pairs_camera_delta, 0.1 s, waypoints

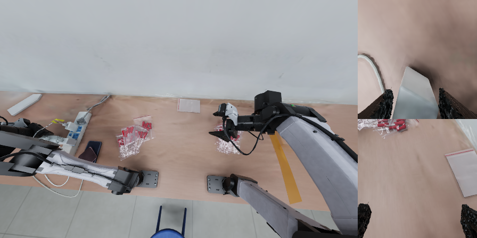R 154 20 442, -74 4 67, 33 -85 41, 93. L -718 96 543, -19 27 94, 61 -72 33, 47. Camera 573, -1 -42 -91

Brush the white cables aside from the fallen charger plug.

R: position x=+0 y=+0 z=+0 rotation rx=+0.1 ry=-0.2 rz=+0.1 grip=+1 | L: position x=+0 y=+2 z=-1 rotation rx=+0.3 ry=+0.2 rz=-0.5 grip=-1
